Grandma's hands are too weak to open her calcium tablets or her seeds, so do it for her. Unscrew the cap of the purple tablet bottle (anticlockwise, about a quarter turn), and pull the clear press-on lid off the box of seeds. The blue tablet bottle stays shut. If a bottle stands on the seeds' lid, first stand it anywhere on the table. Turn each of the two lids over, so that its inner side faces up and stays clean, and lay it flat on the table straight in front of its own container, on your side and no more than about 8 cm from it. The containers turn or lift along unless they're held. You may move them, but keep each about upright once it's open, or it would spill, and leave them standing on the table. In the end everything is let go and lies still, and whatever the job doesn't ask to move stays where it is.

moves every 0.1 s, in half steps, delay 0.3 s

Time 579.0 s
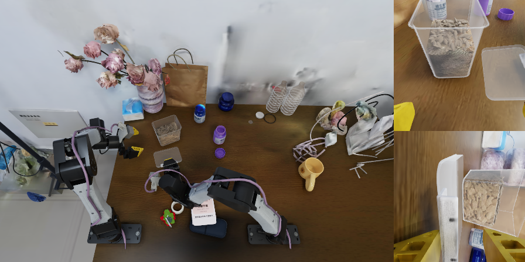C557 R475730358470530591489405528036 L441719379585543531536496407094

R520466460 L492428487513494492500
R518440461 L493430497516496489500
R515412467 L497436505518498487500
R512392478499504506500 L497440507518498487500
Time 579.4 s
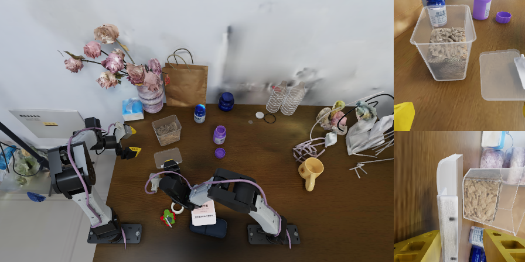C557 R475730356471529591488404527036 L440712375582545534538499408094

R513402484501504506500 L497440507520498488500
R516420485501506504529 L495440509520498488500
R512434486501506504529 L495440509520498488500
R510438486501506504515 L495440509520498488500
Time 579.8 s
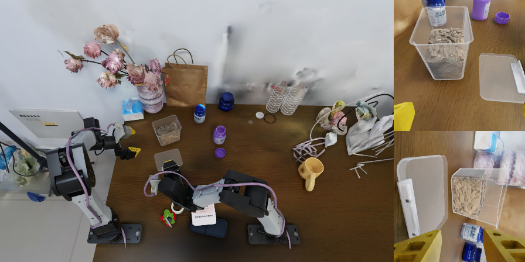C557 R476719352470531590487405528036 L440711375582546534539498408094

R508434488501506508500 L497440509520498488500
R507434491502506510500 L497440509520498488500
R505438491502504512500 L499444508518498487500
R505444491504504512500 L501452506516500487500
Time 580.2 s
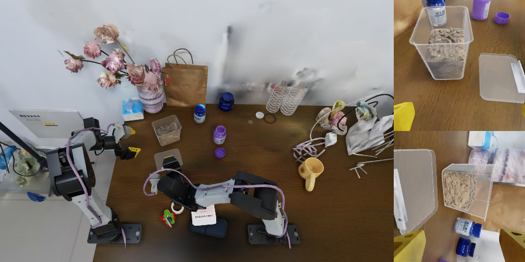C557 R478713350471532590484405529064 L440711375582546534539498408094

R505446491504504512500 L501454506514500486500
R503450493504504512500 L501454506514500486500
R499456494502502510500 L503454506514500486500
R495462497502500510500 L503454506514500486500
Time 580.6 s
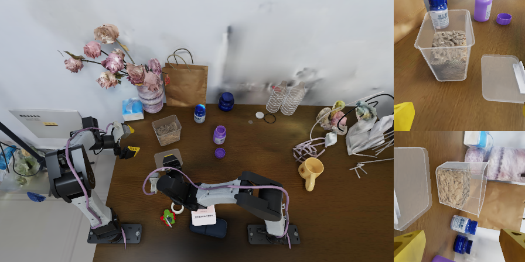C557 R478709350472532591485405529064 L440710375582545536539501408094

R495464497502500512500 L503454506514500486500
R495464497502500512500 L503454506514500486500
R495464497502500512500 L503454506514500486500
R495464497502500512500 L503458506512500488500
